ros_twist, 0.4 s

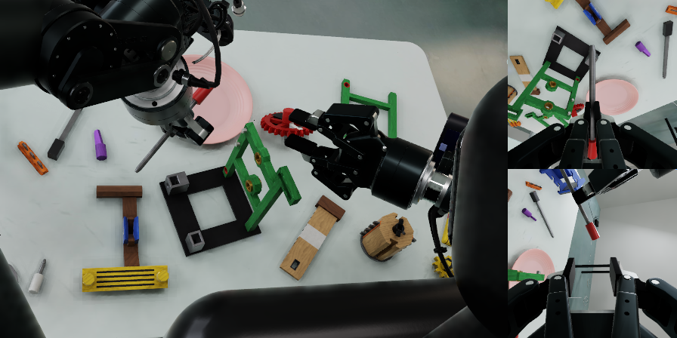R 335 -64 296, 61 73 -31, 33 12 94, 39. L 371 85 243, 20 -27 -94, 70 72 -6, 6. Camera 3 203 857, 42 -30 -85, -15 -95 27

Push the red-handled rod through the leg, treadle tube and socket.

right_twist: {linear: {x: 0.055, y: -0.036, z: 0.048}, angular: {x: -0.09, y: -0.36, z: -0.01}}
right_gripper: {position: 0.038}
left_twist: {linear: {x: -0.002, y: -0.093, z: 0.073}, angular: {x: -0.13, y: -0.10, z: -0.06}}
left_gripper: {position: 0.000}
